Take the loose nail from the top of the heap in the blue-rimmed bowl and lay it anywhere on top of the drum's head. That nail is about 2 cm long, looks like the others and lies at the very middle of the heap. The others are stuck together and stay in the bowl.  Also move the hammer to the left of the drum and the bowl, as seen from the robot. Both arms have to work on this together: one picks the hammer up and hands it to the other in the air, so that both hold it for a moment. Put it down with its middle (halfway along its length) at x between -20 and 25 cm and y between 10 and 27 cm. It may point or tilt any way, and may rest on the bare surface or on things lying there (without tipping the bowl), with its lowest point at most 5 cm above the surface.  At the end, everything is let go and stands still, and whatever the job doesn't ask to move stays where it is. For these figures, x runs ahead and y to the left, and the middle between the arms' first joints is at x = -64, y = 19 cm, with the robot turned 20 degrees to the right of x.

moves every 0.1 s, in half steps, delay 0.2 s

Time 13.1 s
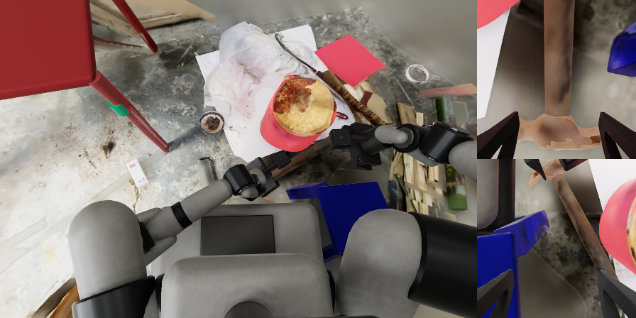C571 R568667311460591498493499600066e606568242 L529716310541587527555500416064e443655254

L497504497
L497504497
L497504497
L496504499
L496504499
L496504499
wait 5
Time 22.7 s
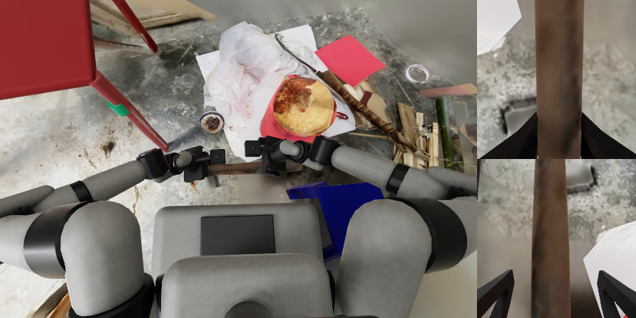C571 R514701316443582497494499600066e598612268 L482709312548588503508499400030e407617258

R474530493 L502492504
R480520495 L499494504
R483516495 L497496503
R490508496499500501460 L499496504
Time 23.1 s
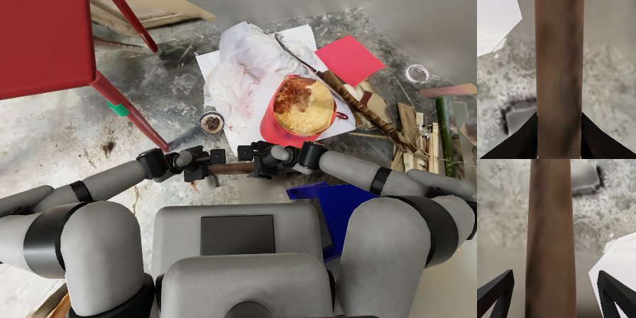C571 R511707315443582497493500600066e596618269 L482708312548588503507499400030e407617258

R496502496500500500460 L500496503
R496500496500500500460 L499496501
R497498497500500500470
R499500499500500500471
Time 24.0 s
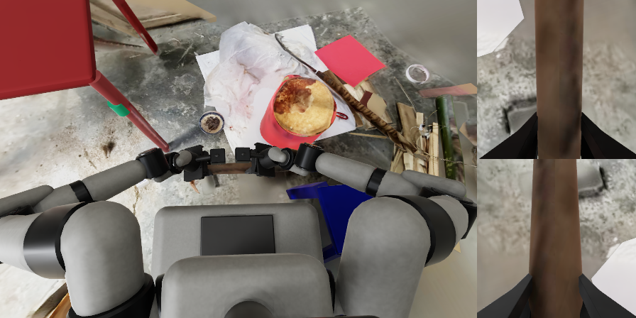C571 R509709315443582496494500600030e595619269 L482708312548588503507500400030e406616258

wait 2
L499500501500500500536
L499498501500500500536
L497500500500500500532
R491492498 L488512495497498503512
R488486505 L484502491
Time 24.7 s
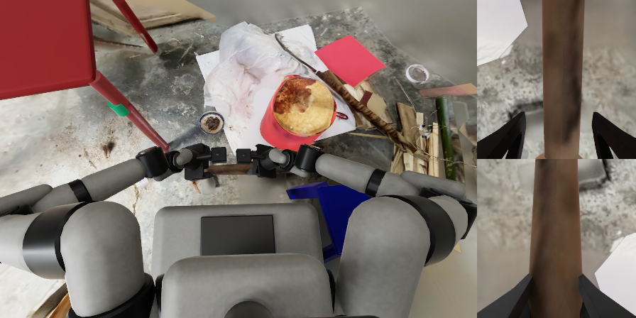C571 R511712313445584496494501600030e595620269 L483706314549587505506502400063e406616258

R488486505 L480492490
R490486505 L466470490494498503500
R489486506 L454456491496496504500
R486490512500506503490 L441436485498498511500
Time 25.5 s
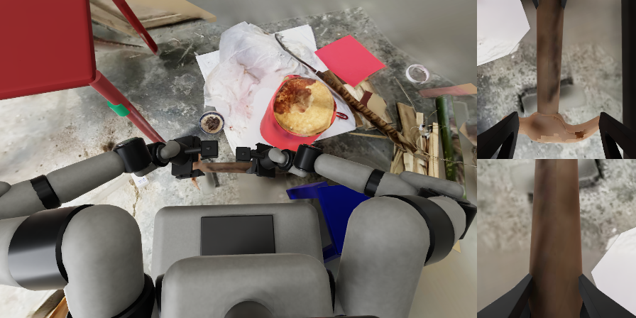C571 R510711318445584502505500600030e593623269 L475684309543590503503502400064e401596252

R446498551500548506490 L430444467497500530500e505408462
R444498550499548504490 L442458472497498524500e511424467
R443500548500548503490 L447460487500498521500
R440502543500548503490 L456472495501496517500
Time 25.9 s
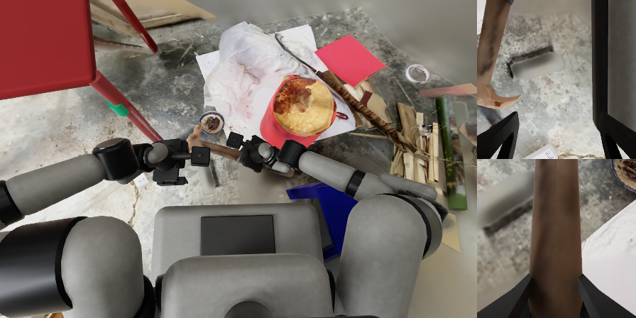C571 R502712328449583522538499593030e585633270 L467671300529596499498500400064e400580246

R434502535499546504490 L467490486498496511500
R415500531499528504490 L473504491496494507500
R401498532499514504490 L476508497497494506500
R394494531500508506490 L480510498497494506500e511484502
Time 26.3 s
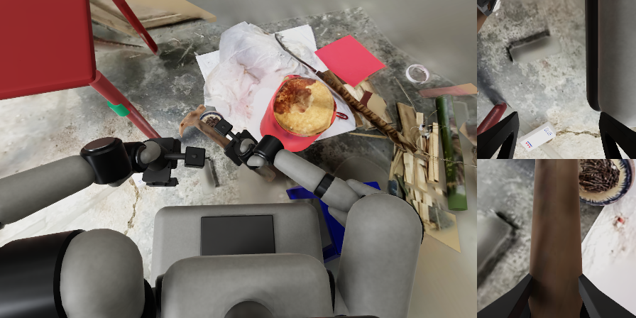C571 R492714336459584535564499577030e571645270 L463665299524597500497501400064e402573242

R394490531503510506490e393532505 L480510498497494506500e513480504
R396492525503510503490e390528500 L481506512502496504500
R392494515500508503490 L487502518
R402496514499506504490 L485512502
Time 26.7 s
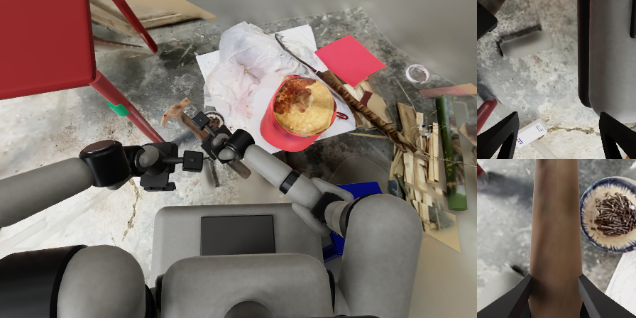C571 R474715342461583539569499572030e552651272 L462665298522598500498501400064e403571241

R415496520502506504490 L483512501497496503500
R442510523504504504490e432498498 L485512502497496503500e507490507
R460524518e446500494 L485512502497496503500e510488507
R473528506 L485508505502496504500
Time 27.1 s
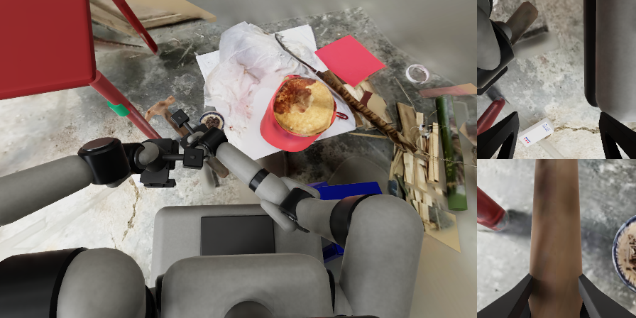C571 R459717345463583541572498569030e537651273 L462665298523597499498500400064e403570241

R477522498 L486506512503496503500
R479510505 L485510502
R481504507 L484512499
R482504505 L484512499497496503500
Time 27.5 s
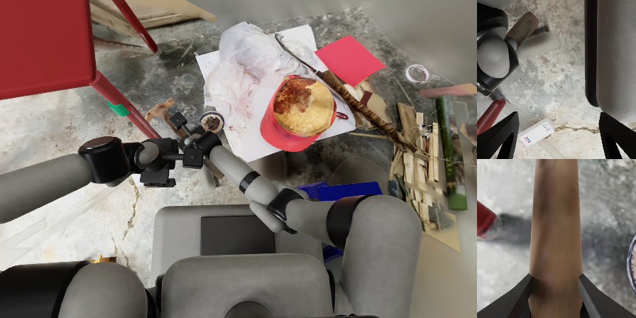C571 R458725345463584540573499569030e531651273 L462665299522597501498501400064e405568242

R485506505 L483512501499496504500e509490508
R486508504e481502494 L483512501499496504500e510488507
R483506504e481502494 L483508507
R480506501 L486504512
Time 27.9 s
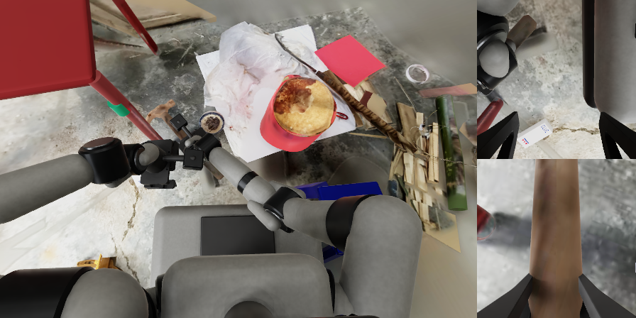C571 R459729346463584540573499569030e529651273 L462666297522597499498499400064e405567242

R479508500 L485510505497494503500
R482506502 L485510505497494503500
R483504504 L482510505499496504500
R485498502 L482512502499496504500
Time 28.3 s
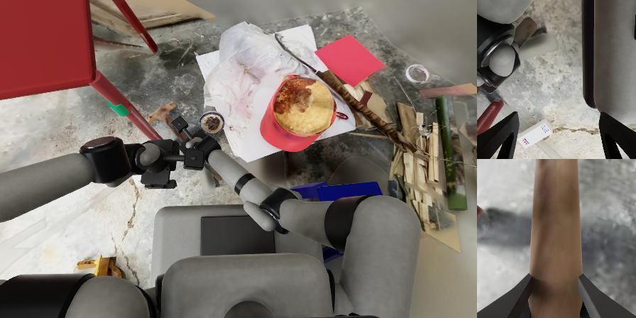C571 R458732346462583540573499569030e527650273 L463665298523597500497500400064e406566242

R489494501 L480512501499494504500e506494503
R490496499 L480512501499494504500e506492503
R490496499 L482510505
R490496499 L485508508
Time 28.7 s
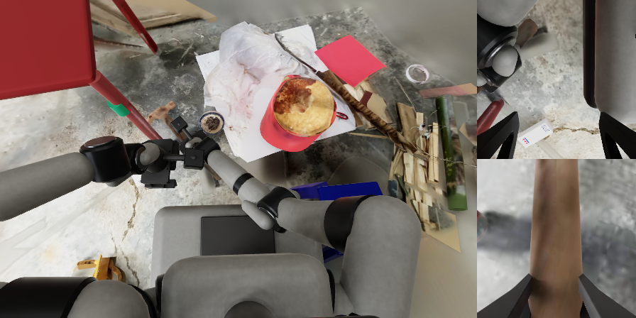C571 R457733346462583541573499569030e526650274 L462666297522598499498500400064e406566243

R490494499 L483510507
R490494499 L482510505
R492496500 L482510505
R493496502 L483510504
R492496500 L483510504
R493496499 L483510504
R492496500 L483510504
R494496500 L483510504
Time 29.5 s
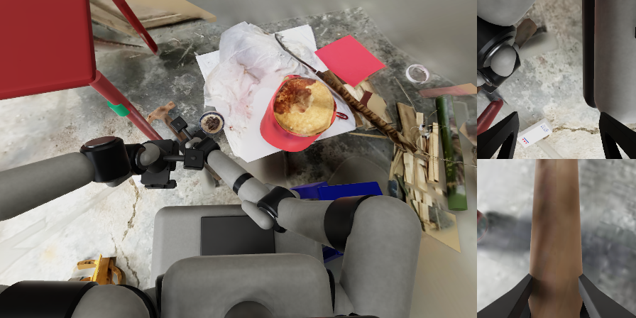C571 R457733346462583541572500569030e526650274 L463665298522598500498500400064e406565243

R494496500 L487508502
R494496500 L493504502
R494496500 L494504500
R494496500 L496504499
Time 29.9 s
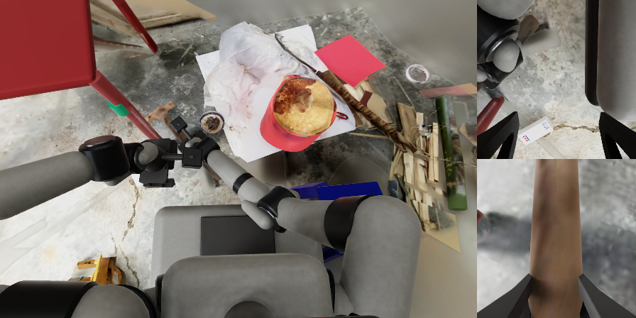C571 R457733346462583541572500569030e526650274 L461666299521598501499501400064e406565243

R494496500 L496502499
R494496500 L496502499
R496496502 L496502499
R496496502 L496502499
R499496501 L496502499
R499496501
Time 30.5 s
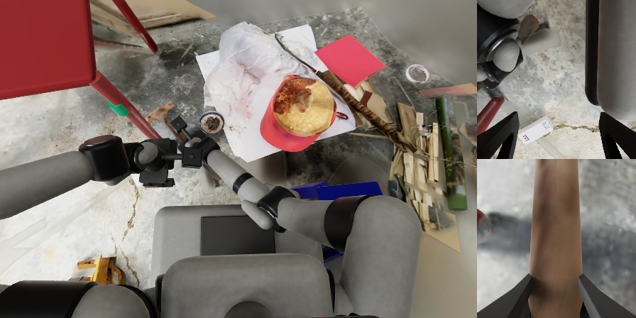C571 R456732346461583540572500569030e526650274 L461666299521598501499501400064e406565243

hold
hold
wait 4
R501502499500500500536
R501502499500500500536
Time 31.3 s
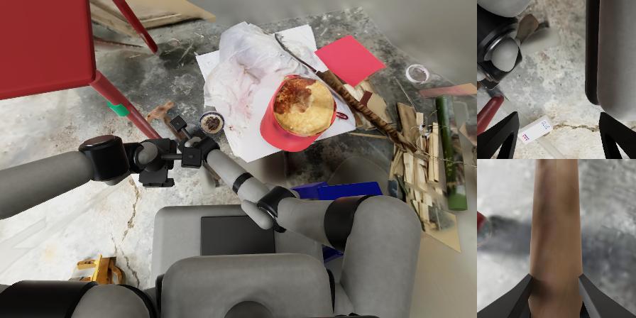C571 R456732346461583541572500569030e526650274 L461666299521598500499501400064e406565243

R503502497500500500532
R509514490497500497512
R515504484
R519494479496500496500
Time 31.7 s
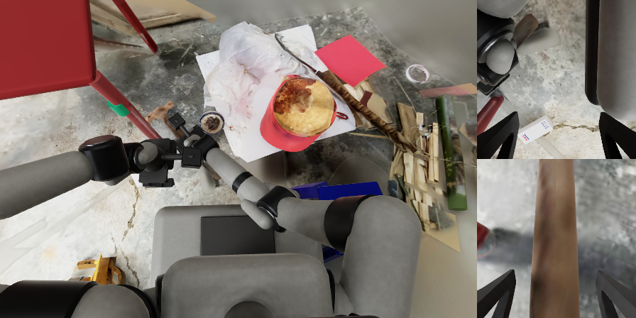C571 R455729348459581543572500569064e526650273 L461666299521598500499501400064e406565243

R530470473496502496500
R543462464495502493500
R564458456494490489500
R581458452489480485500e583516483
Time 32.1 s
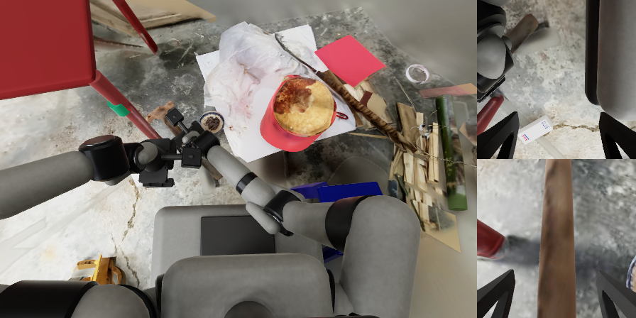C571 R456717347458580543572500570064e533652271 L461666299521598500499501400064e406565243

R602462449488474481500e600500496
R607458453489470482500
R605466452489470482500
R603468458491472481500
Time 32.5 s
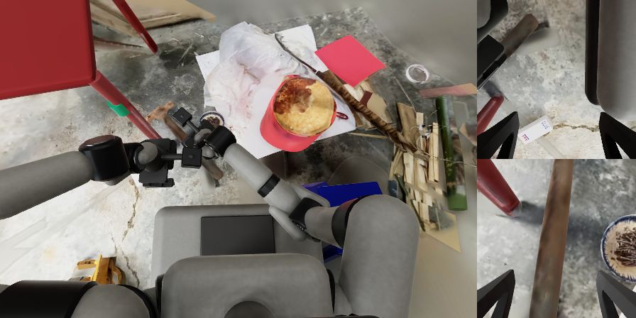C571 R469703337457585531558499582064e550652270 L461666299521598500499501400064e406565243

R587476466491478483500
R575482474492482485500
R558494480492490488500
R544502484492494490500
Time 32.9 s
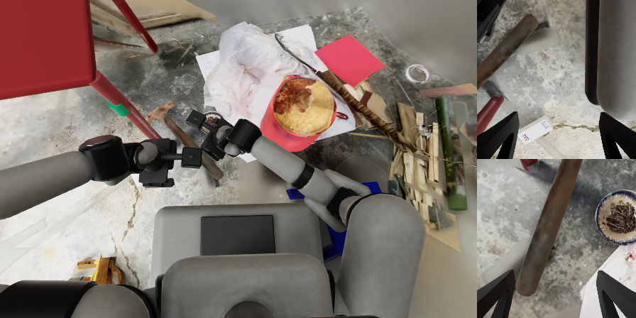C571 R483694331459589521542498591064e566645274 L461666299521598500499501400064e406565243

R531510490495498493500
R522516493497500494500
R517518493496502496500
R515518495496502496500
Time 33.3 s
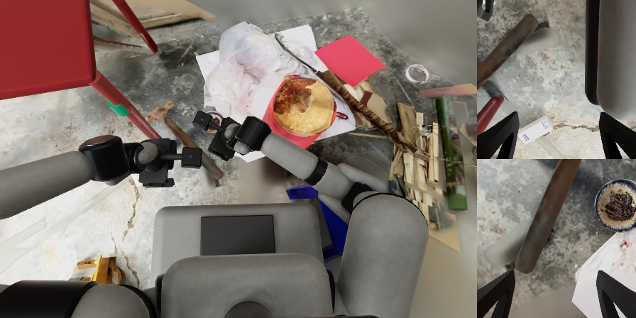C571 R487692329460590519539498592064e571641276 L461666299521598500499501400064e406565243

R517518496496502496500e506494503
R517518496496502496500
R518516500497504494500
R520518502498504493500
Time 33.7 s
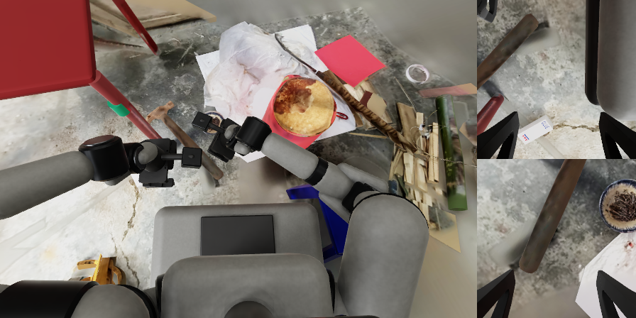C571 R486691328459590517538500593064e571640276 L461666299521598500499501400064e406565243

R518518500498504493500
R521520500497504494500
R521520500497504494500
R517518499497504494500
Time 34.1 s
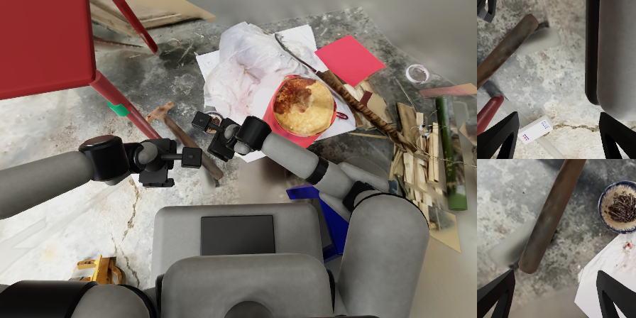C571 R486691329459590518538499592064e571640276 L461666299521598500499501400064e406565243

R518520498497502494500
R518520500497502494500
R520520499497504494500
R520518499497504494500
R518518498497504494500
R518518500497504494500
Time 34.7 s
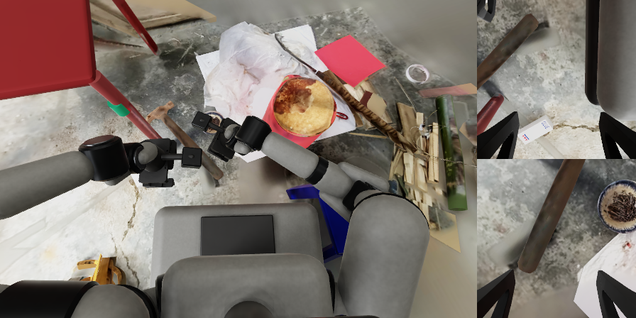C571 R486691329459590518538499593064e571640276 L461666299521598500499501400064e406565243

R518518500497504494500
R517518499497502494500
R517518499497502494500
R517518499497504494500
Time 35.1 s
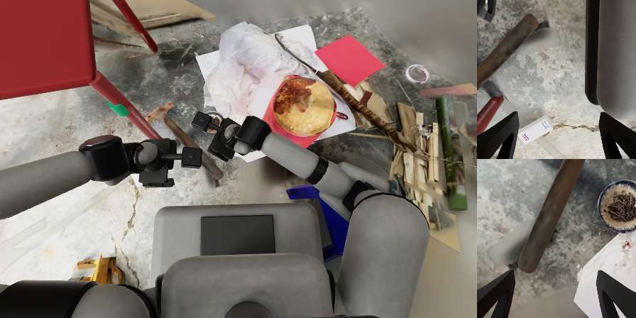C571 R486691329459590518538499593064e571640276 L461666299521598500499501400064e406565243

R518518498497504494500
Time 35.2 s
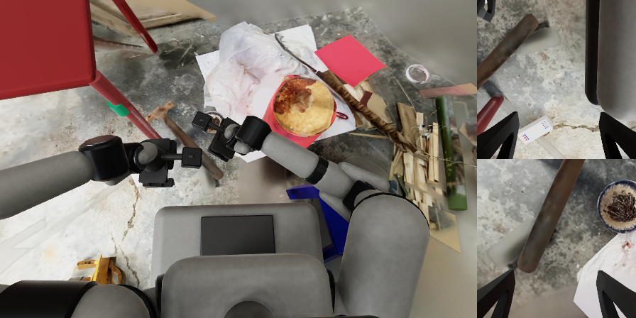C571 R486691329460590518538499593064e571640277 L461666299521598500499501400064e406565243

done
